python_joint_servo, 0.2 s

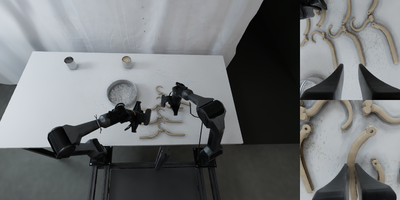R joints 30 112 -68 1 52 -62, 302 -126 32, -1 0 -100, 100 0 -1, 12. L joints -54 70 -41 0 36 50, 182 70 143, 29 -37 -88, -92 13 -36, 22. Camera -165 25 1021, 47 0 -89, 3 -100 1
right.servo_j([0.522, 1.954, -1.178, 0.016, 0.903, -1.083])
right.gripper.move(0.012)
left.servo_j([-0.947, 1.219, -0.722, 0.002, 0.626, 0.870])
left.gripper.move(0.022)

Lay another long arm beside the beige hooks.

right.servo_j([0.528, 1.948, -1.182, 0.016, 0.911, -1.077])
right.gripper.move(0.000)
